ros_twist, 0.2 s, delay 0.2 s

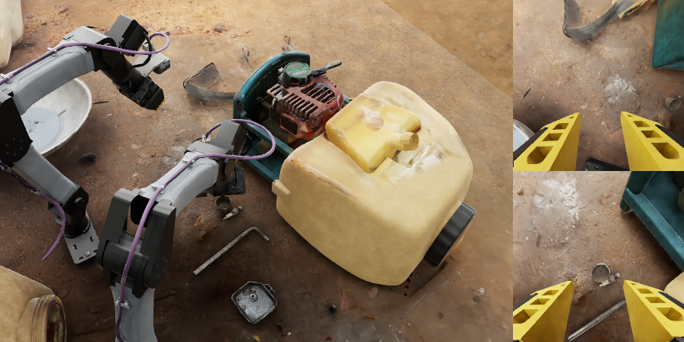R 338 83 97, 16 37 -91, 91 -41 -1, 61. L 288 345 198, 38 14 -91, 34 -94 -1, 47. Camera 97 -489 986, 31 51 -80, 86 -52 0

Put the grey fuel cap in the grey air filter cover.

right_twist: {linear: {x: 0.003, y: 0.001, z: -0.052}, angular: {x: 0.00, y: 0.01, z: 0.36}}
right_gripper: {position: 0.062}
left_twist: {linear: {x: 0.000, y: 0.000, z: 0.000}, angular: {x: 0.00, y: 0.00, z: 0.00}}
left_gripper: {position: 0.047}
